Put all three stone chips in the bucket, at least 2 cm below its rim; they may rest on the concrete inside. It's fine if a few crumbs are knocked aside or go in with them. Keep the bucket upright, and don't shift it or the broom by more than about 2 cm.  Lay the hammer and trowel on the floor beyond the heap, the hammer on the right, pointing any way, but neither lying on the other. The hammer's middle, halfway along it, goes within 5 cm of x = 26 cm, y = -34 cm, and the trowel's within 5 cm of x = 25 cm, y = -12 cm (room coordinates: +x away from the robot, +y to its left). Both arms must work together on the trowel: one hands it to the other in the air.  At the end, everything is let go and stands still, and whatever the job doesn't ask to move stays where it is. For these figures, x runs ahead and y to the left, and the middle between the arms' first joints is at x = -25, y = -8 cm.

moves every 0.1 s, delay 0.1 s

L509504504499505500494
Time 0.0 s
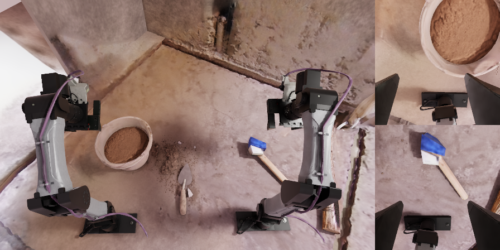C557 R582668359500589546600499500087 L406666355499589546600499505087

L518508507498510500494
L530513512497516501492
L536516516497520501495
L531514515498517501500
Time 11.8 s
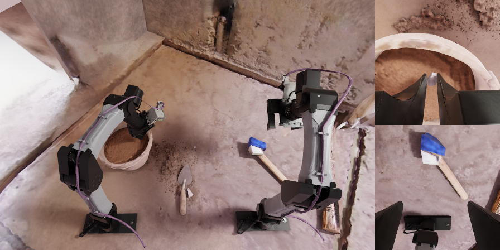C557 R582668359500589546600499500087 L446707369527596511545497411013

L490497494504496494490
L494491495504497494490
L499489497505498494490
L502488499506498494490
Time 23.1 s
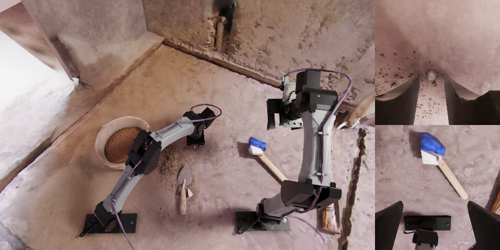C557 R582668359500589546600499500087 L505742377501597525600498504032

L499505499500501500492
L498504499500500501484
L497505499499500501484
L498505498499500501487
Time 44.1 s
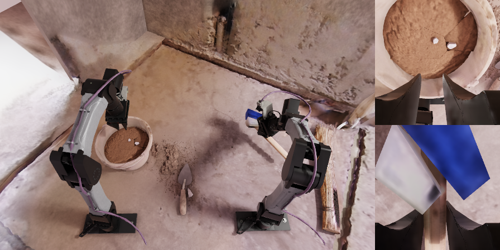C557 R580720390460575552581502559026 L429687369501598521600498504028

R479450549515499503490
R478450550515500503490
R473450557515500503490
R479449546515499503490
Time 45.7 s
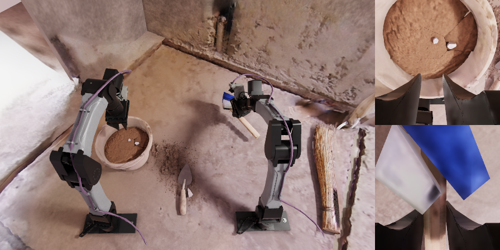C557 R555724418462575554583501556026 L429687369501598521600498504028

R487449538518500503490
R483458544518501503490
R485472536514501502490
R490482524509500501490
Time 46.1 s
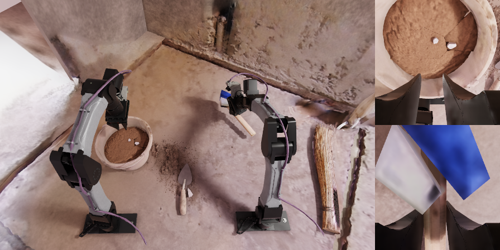C557 R552729423464575556584500554026 L429687369501598521600498504028

R497485518507500500490
R501472520510501501490
R502473518510501501490
R501475516509500501490
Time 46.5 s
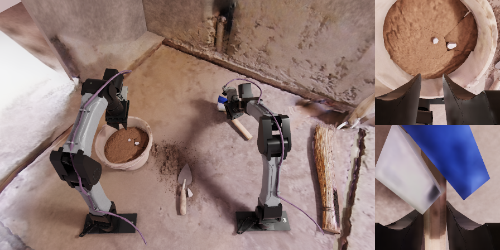C557 R552737422466578552585501553026 L429687369501598521600498504028

R501480513507500501490
R501482512506500501490
R502485511505500500490
R502488509505500500490
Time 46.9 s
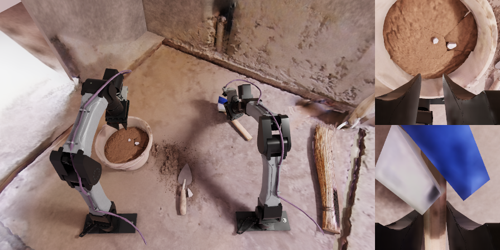C557 R552738421466578552585501553026 L429687369501598521600498504028

R503491509504500500490
R503494507503500500490
R503495507
R504497506502501499490
R504500504
R505502504501501499490
R505502504
R504502504
R504502504
R505502504
R505502504501501499533
R504502504501501499533
R505502503501501499527
R505502501
R504501500
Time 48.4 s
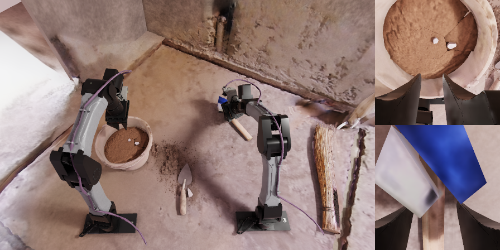C557 R552738422467578553585500553057 L429687369501598521600498504028

R502501500
hold
hold
hold
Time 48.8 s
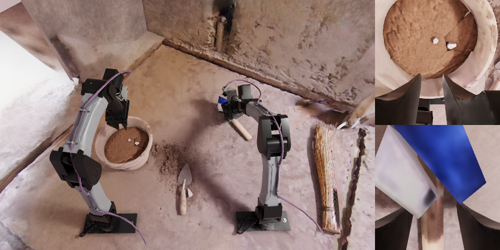C557 R552738422467578553585500553057 L429687369501598521600498504028

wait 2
R500493501 L507502493499500500500
R501486502502500500500 L515504487498500501500
R501476504504500500500 L525507478497500501508
R502466505506500500500 L530507471496499501508
R502460506507500500500 L527504470498497501505
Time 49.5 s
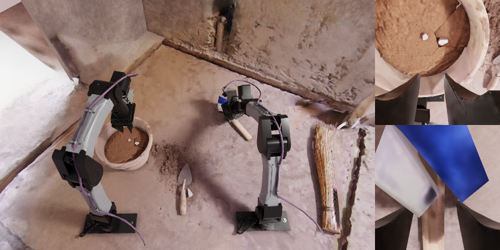C557 R552738422467579552585500553057 L438690365502599516600498500036

R503451503507500500500 L526502469499496501505
R504443503509500500500 L525503468499495501505
R505435504510500501500 L526505468498495501500
R505440506511500501500 L518504476499495501500
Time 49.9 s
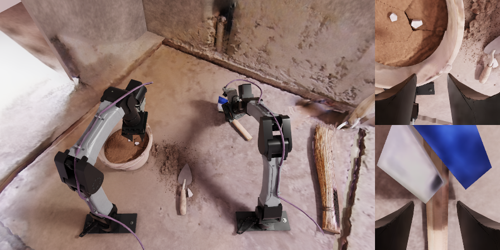C557 R553734419468580551585501552057 L449692355503599512600497500040

R503446504510500501500 L517505476499495501500
R500451501510500501500 L519507473499496502500
R498452496509501501500 L524508469499496501500
R498457496508501501500 L517506477500496501500
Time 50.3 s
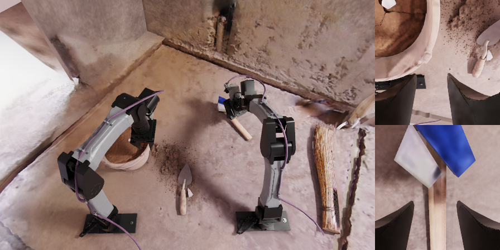C557 R553726418467578554585499552057 L457695347502600507600498500040

R493467491507501501500 L516509480501495501508
R487476487507502502500 L519513478500496501508
R482479483507503502500 L523517473499496501505
R482477487506502503500 L516512480500496501500
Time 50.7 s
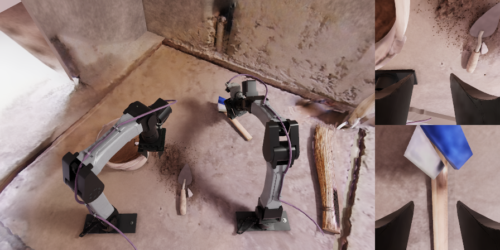C557 R552723415468575557586498551057 L465700340501600504600499500048

R481476486507503503500 L516514481500495500505
R480477485509504503500 L519518480500496500505
R477479480508504503500 L522523475498497500500
R481479485507503503500 L516517481498497500500
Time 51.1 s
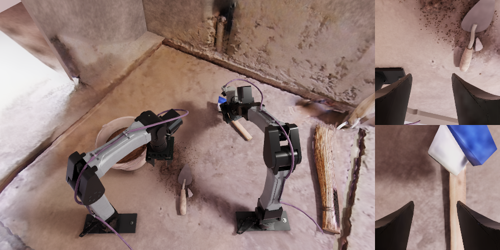C557 R545723409467572561587497550057 L472705333501600503600499500052

R482478484507504503500 L517518480498496500500
R483478481508505503500 L522521478497496500500
R479477476509506504500 L526525472496497501500
R483477483508505504500 L519521478496497501500
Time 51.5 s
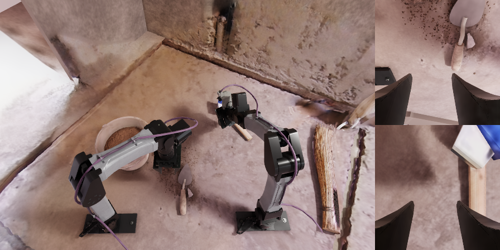C557 R539722403467569565588497548057 L480710327502600503600498500052

R485477484507505504500 L518522478496496501505
R487479485507505503500 L517521478496496501505
R486479483507505503500 L517523477496497501500
R487478485508504503500 L514521479496497501500
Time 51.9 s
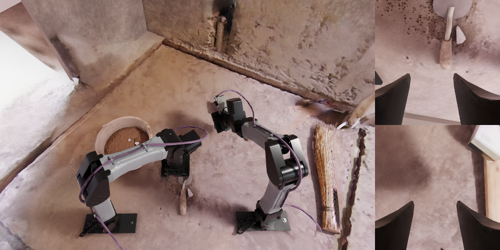C557 R534721397468566568589497545057 L487715321502600500600498501057

R492479490507504503500 L509516484497497501500
R495480492506504503500 L506516487497497502500
R495481494506503503500 L504516490498498502500
R494481494506503503500 L502517491498498502500
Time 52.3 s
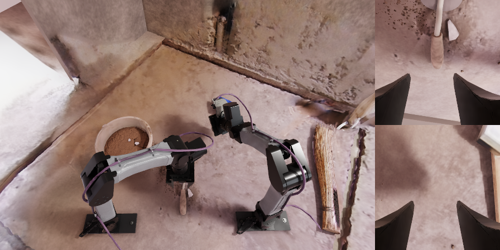C557 R532720394469564571590496543057 L490719318503600498600497502057

R494480494506502502500 L500516492
R495480494506502502500 L500515492
R495480495506502502500 L500515492
R495481495506502503500 L500515492
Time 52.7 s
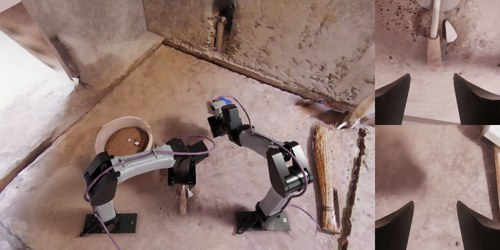C557 R531720392470563572591496542057 L491722317503600498600497503057

R496481496505502503500 L499513493
R497482497505502503500 L498510494
R498482499505501502500 L498508495
R498483499505501502500 L498507496
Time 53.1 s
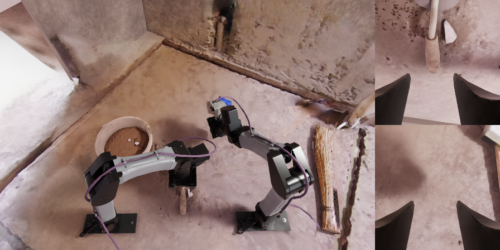C557 R530719391470562573591496541057 L492723316503600498600498503057

R498482499505501502500 L498508496
R498483499504501502500 L498507496
R498485500504500502500 L498506497
R499491501 L499503498
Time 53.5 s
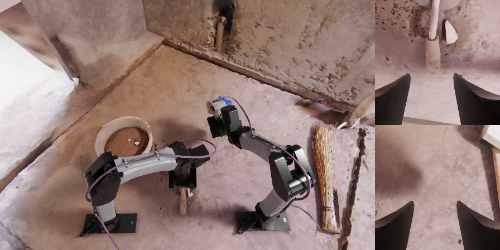C557 R530716391470559575592496540057 L491724315501600497600499503057

R499497500
hold
hold
hold
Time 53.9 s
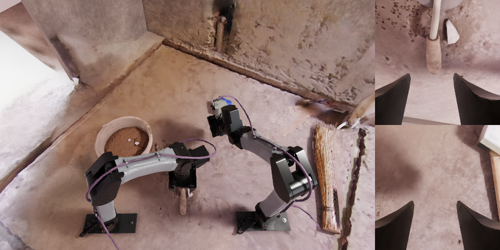C557 R530715391469558575592496540057 L491725315501600497600499504057

L500509502
L501518504499501499500
L499524503
L497523502
L497519502
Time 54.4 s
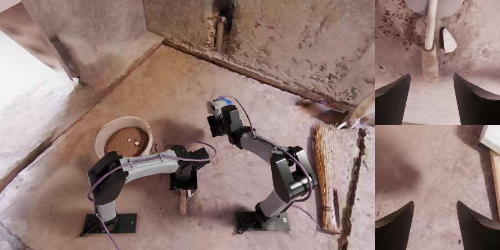C557 R530715391469558575592496540057 L492732315502600496600498504057

L497514502
L497511502
L497509502
L498509503
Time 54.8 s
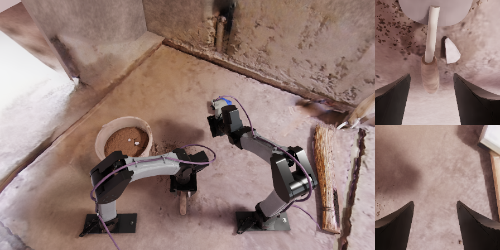C557 R530715391469558575592496540057 L492736315502600496600498504057

L498509503
L498508502
L497508502
L497505502
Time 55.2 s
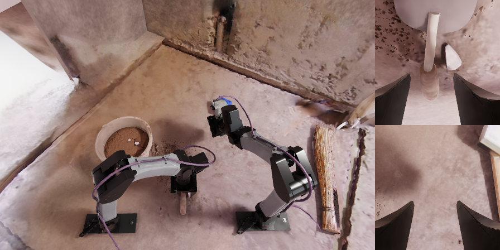C557 R530715391469558575592496540057 L492739315502600496600498504057

L497502503
L498500503
L499500503
L499500503
L499500503
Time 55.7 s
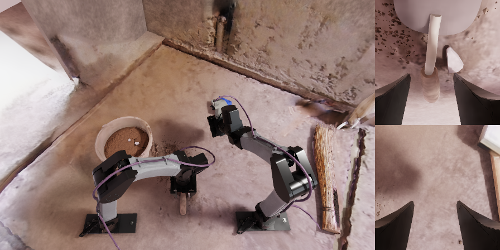C557 R530715391469558575592496540057 L492740314502600496600498503057

L499500503500501500460
L499500503500500500460
L500500503500500500460
L500499502501500500475
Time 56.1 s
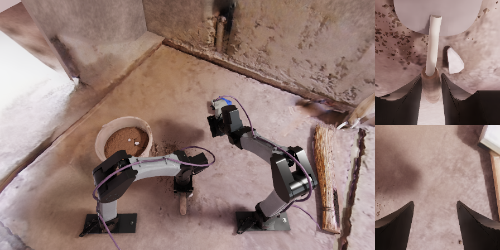C557 R530715391469558575592496540057 L492740315502600495600498502025

L500499502501500500476
L500499502501500500476
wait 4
L503491503501499498490
L506482505502499497490
L508470513504499495490
L512459520506499493490
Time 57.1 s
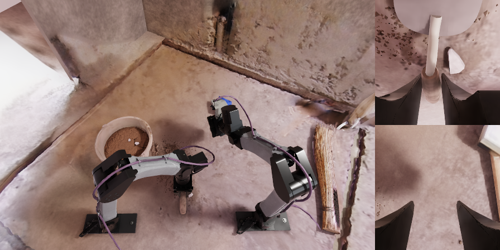C557 R530715391469558575592496540057 L492738316502600495600499503025

L509460532508498493490
L504464540510497494490
L499469544511497496490
L496473545511497498490
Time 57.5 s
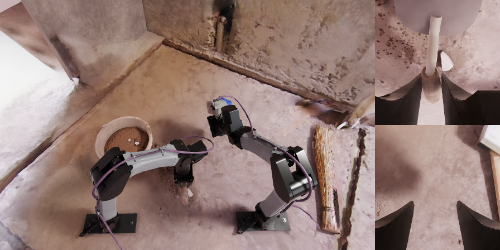C557 R530715391469558575592496540057 L492731326505600500600495508025

L496475545510498499490
L495479546510498500490
L494481545509498501490
L492483544508499502490
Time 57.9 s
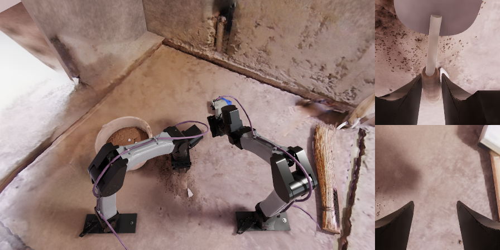C557 R530715391469558575592496540057 L490725341506599509599493512025

L492481543508499501490
R496498495502501501500 L494479544508499501490
R491497489503502501500 L495478543508499501490
R490496486504503501500 L496479541508499501490
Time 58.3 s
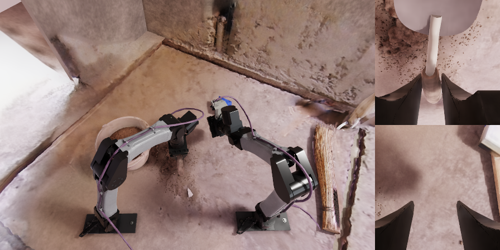C557 R528715389468557576591496541057 L487721355504599514599494515025

R486494481506505502500 L496482535507499501490
R484493476508508503500 L496484531506499501490
R483494474507509503500 L497487526506500501490
R484493475507511503500 L498490517505500501490
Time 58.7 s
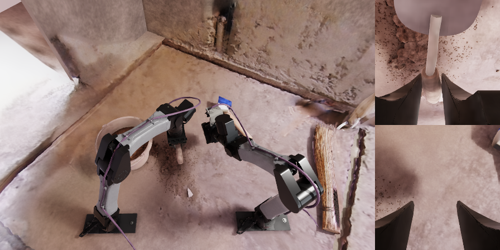C557 R519712380465549580591496542057 L485717365504598518598493517025

R485493476507512503500 L499491509504501501490
R484493474507513503500 L501492504
R493494483506512502500 L501492504
R495492483507512502500 L501493504
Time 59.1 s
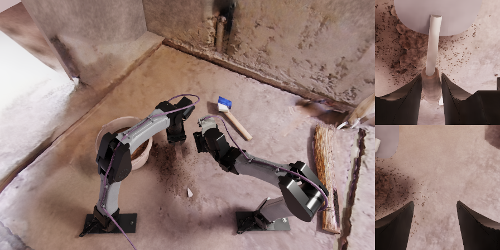C557 R511709370467542585592496538057 L485717366503598519598493517025

R494490480508512502500 L501492503
R488488473509511503500 L501494503
R495491483507511502500 L501496501
R495493485506513502500 L501498500
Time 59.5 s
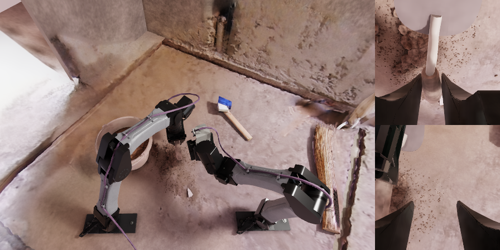C557 R504706360469534589594496534057 L484716367502598521598494517025

R490494483505514502500
R481493478505513502500
R487494489504513502500
R485491494506513503500
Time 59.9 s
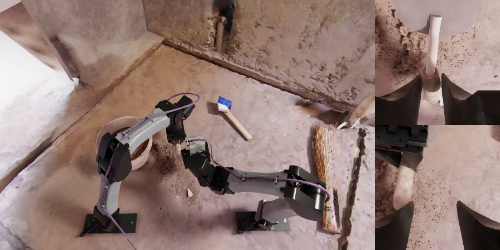C557 R499705351473530591596496529057 L484716367502598521598494517025

R484492494506513503500
R481494492506511502500
R484495494505510502500
R487494497505510502500
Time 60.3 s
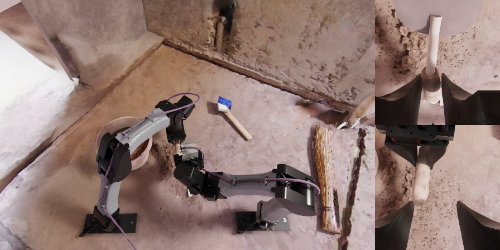C557 R493705347479526594597496523057 L484716367502598521598494517025

R490494499504509502500
R491497502504508502500
R492500505504507502500
R491502505504506501500
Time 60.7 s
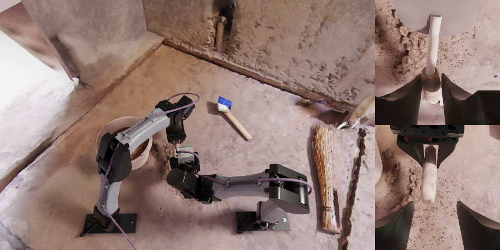C557 R491705346482524595598497519057 L484716367502598521598494517025

R490502505504505501500
R490501505503505501500
R491501505503505500500
R492499505503504500500
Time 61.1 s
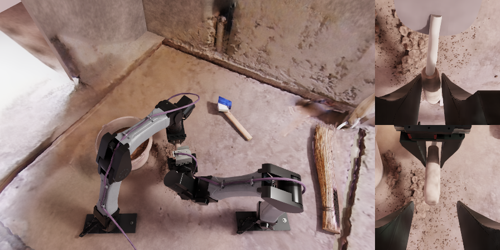C557 R489706346484522596598497517057 L484716367502598521598494517025

R494498504502504500500
R496497504502503500500
R496498504502503500500
R496499504502503500500
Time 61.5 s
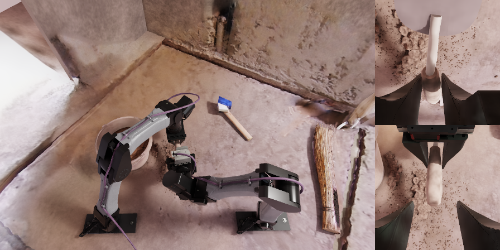C557 R488706346484521596599498517057 L484716367502598521598494517025

R497499504502503499500
R497499503502503499500
R498498502
hold
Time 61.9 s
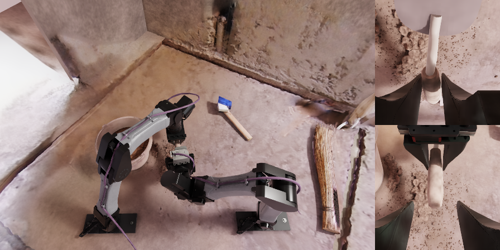C557 R487706347486520597599497515057 L484716367502598521598494517025

hold
hold
hold
hold
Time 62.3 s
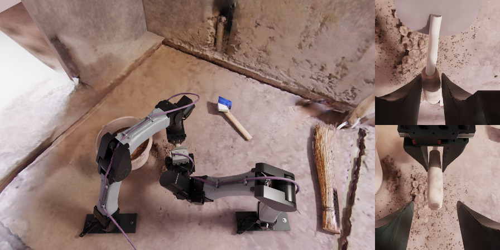C557 R487706347487519597599497514057 L484716367502598521598494517025

R499506506
R498512513
R499518517
R502521518498499497500
R504521516498499496500
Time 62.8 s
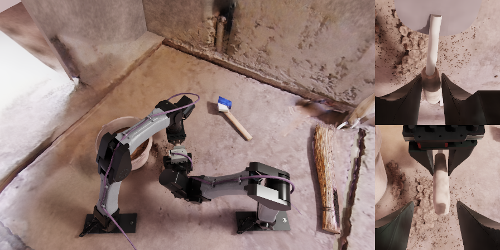C557 R485708350487517598599501513057 L484716367502598521598494517025

R504519512497498496500
R505519509497498496500
R504517509498498497500
R504516508498498497500
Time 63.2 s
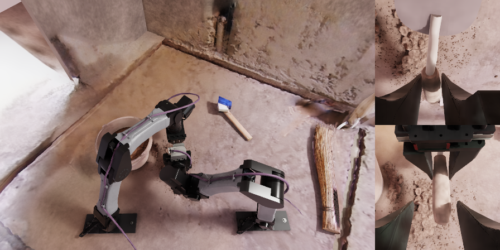C557 R484710354487517598599502513057 L484716367502598521598494517025

R506517507497498495500
R507517507497498496500
R506516508498498497500
R506515506498498497500
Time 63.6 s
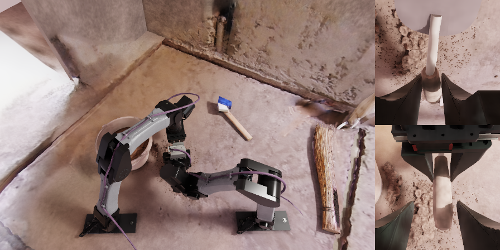C557 R483711356487517598599502513057 L484716367502598521598494517025

R508515503497498495500
R508514501497498495500
R508513501497498496500
R508513501497499496500
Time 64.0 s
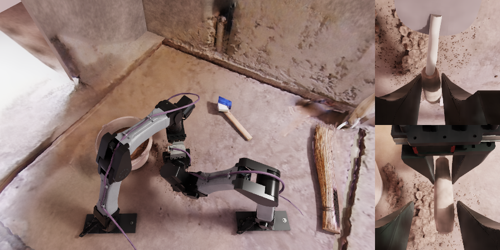C557 R483712356487517598599501513057 L484716367502598521598494517025

R508513502497499496500
R507511501498499497460
R505508500499499498460
R502504500499499499460
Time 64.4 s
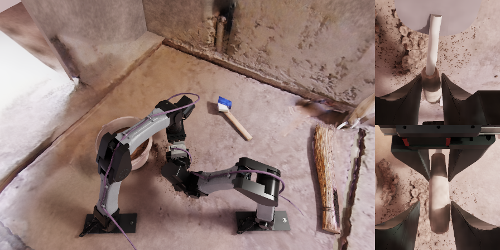C557 R485714357487519597599498513027 L484716367501598521599495516025

R500503499499499500473 L502499500
R500503499499499500473 L502499500
R500502499499499500473 L502499500
R500502499 L502499500
R500502499
R500502499
R500502499
R500502499
R500502499
R500502499
R500502499
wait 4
L501500501500500499534
L501500500500500499534
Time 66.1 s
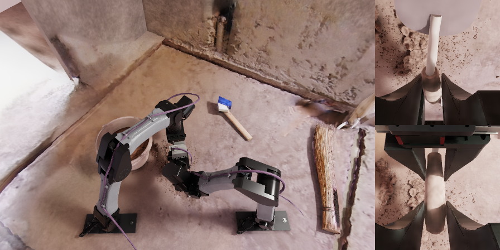C557 R486715357487520597599497514028 L484715367501598521598495517029

L500500500500500500528
R497485505504503504490 L497504498
R498482506505504504490 L496506499
R499483506505504502490 L496506499
